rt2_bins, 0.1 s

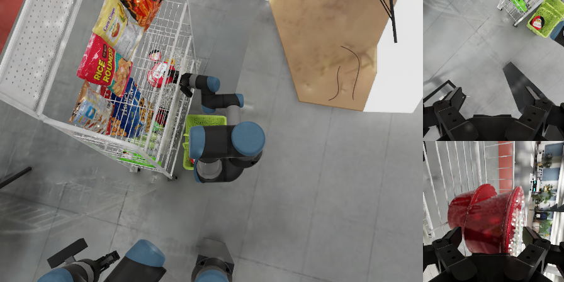R 467 -622 -408, 91 -8 -40, 40 -4 92, 85. L 330 246 296, 0 0 -100, -68 -74 0, 85. Camera 61 18 1297, 5 -20 -98, -97 -25 0

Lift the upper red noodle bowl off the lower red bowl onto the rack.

0 128 128 128 128 128 128 8 128 128 128 128 128 128 0
